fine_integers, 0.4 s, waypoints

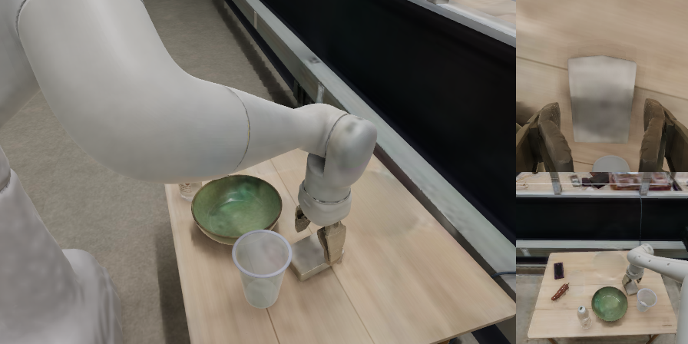R 604 -198 44, 0 0 -100, 23 -97 0, 86. Camera 334 -622 621, 25 74 -62, 95 -32 0
60363,-19825,4368,-31159,-3630,32,8578

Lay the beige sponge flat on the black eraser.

60256,-19881,1646,-31184,-3577,58,11529
